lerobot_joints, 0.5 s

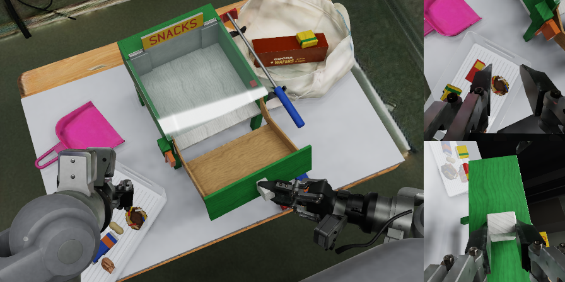R joints 44 -27 -128 134 -41 15 13, 287 -126 197, 62 74 -27, 36 4 93, 26. L joints -56 -34 92 -137 -136 23 -52, 389 114 221, 45 -21 -87, -41 -91 0, 30. Camera 107 48 979, 36 -14 -92, -37 -93 0
{"right_j1.pos": 44.2, "right_j2.pos": -27.2, "right_j3.pos": -127.6, "right_j4.pos": 134.1, "right_j5.pos": -41.3, "right_j6.pos": 15.3, "right_j7.pos": 13.1, "right_grip.pos": 29, "left_j1.pos": -56.3, "left_j2.pos": -33.6, "left_j3.pos": 92.1, "left_j4.pos": -136.8, "left_j5.pos": -136.4, "left_j6.pos": 22.7, "left_j7.pos": -52.4, "left_grip.pos": 34}

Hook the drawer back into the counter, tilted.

{"right_j1.pos": 47.9, "right_j2.pos": -24.1, "right_j3.pos": -129.6, "right_j4.pos": 133.3, "right_j5.pos": -38.6, "right_j6.pos": 13.6, "right_j7.pos": 12.4, "right_grip.pos": 0, "left_j1.pos": -56.4, "left_j2.pos": -33.7, "left_j3.pos": 92.1, "left_j4.pos": -136.8, "left_j5.pos": -136.5, "left_j6.pos": 22.7, "left_j7.pos": -52.4, "left_grip.pos": 35}
